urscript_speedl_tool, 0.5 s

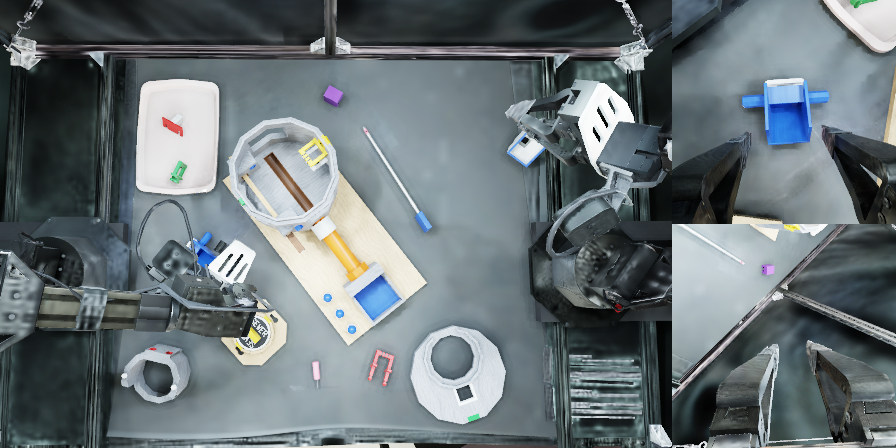R 226 496 173, -58 72 39, -68 -68 26, 24. L -216 797 3, -46 82 34, 59 -1 81, 61. Camera 846, 2 99 10, 100 -2 0

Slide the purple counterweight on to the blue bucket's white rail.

speedl(in_tool([0.000, 0.000, 0.000, 0.00, 0.00, 0.00]), a=5) # right
rq_move(152) # right
speedl(in_tool([0.000, 0.001, 0.024, 0.00, 0.00, 0.00]), a=5) # left
rq_move(0) # left
